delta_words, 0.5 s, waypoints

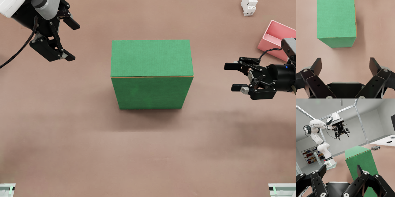R 222 572 312, -100 -1 2, 2 38 93, 88. L -171 480 350, 44 90 0, -2 0 -100, 88. Camera 834, 1 92 40, 100 -1 0

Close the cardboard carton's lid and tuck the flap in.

R left 2 down 2 tipaway 0 open 1 L left 9 up 15 near 9 cw 1 tipright 1 close 1
